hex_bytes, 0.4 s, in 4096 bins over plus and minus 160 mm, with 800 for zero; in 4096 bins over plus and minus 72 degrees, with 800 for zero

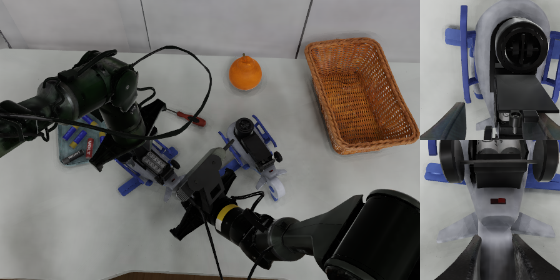R -54 699 266, -62 58 53, 65 0 76, 16. L -138 619 314, 2 100 -1, 64 -1 77, 39. Camera 761, 0 88 48, 100 0 0

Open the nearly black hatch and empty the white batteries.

7F18018148017F3800FFF8938098147FC7FD8039BB
